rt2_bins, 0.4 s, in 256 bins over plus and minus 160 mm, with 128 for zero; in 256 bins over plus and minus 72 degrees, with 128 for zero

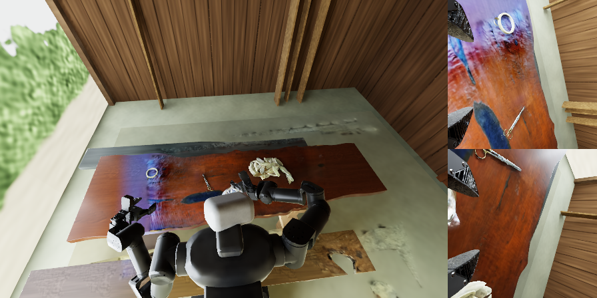R 550 -108 140, 78 28 -57, 41 -90 12, 79. L 379 449 252, 76 -29 -58, -38 -92 -3, 92. Camera -124 19 1306, 63 -4 -78, -8 -100 -2

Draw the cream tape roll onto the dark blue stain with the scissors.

0 93 65 166 134 129 120 34 128 128 128 128 128 128 0
